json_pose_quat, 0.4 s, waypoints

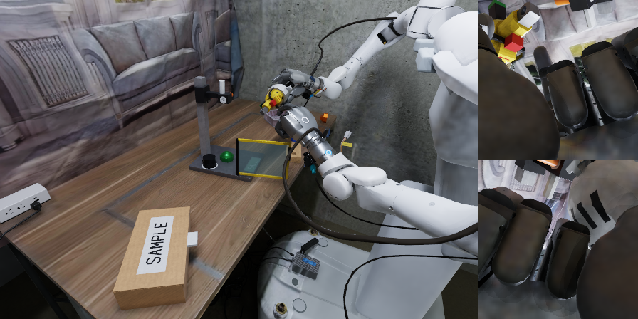R 446 -53 278, 45 71 -54, -57 -23 -78, 69, tips -52 -122 237, -51 -209 237, -13 -141 136, 7 -140 130, 21 -146 122. L 352 98 244, 76 -45 -46, 58 17 80, 43, tips -64 144 220, -63 197 221, -25 149 130, -6 151 126, 10 156 118. Camera 98 807 546, 44 -74 -51, -86 -51 0
{"right": {"position": [0.446, -0.053, 0.278], "rotation": [0.476, -0.784, 0.395, -0.048], "gripper": 0.069, "thumb": [-0.052, -0.122, 0.237], "index": [-0.051, -0.209, 0.237], "middle": [-0.013, -0.141, 0.136], "ring": [0.007, -0.140, 0.130], "little": [0.021, -0.146, 0.122]}, "left": {"position": [0.352, 0.098, 0.244], "rotation": [0.496, 0.627, 0.582, 0.149], "gripper": 0.043, "thumb": [-0.064, 0.144, 0.220], "index": [-0.063, 0.197, 0.221], "middle": [-0.025, 0.149, 0.130], "ring": [-0.006, 0.151, 0.126], "little": [0.010, 0.156, 0.118]}}

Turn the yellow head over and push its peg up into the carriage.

{"right": {"position": [0.446, -0.054, 0.280], "rotation": [0.478, -0.783, 0.395, -0.050], "gripper": 0.063}, "left": {"position": [0.419, 0.036, 0.276], "rotation": [0.502, 0.612, 0.599, 0.122], "gripper": 0.046, "thumb": [-0.063, 0.145, 0.220], "index": [-0.063, 0.196, 0.221]}}
